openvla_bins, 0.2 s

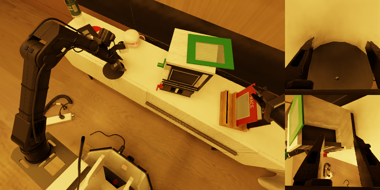R 385 -4 450, -21 -65 73, 53 55 65, 40. L -112 -171 743, 50 16 85, 35 86 -36, 72. Camera 919, 0 -38 -92

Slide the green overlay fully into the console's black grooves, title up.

121 119 125 135 108 138 101 127 124 111 127 127 128 181
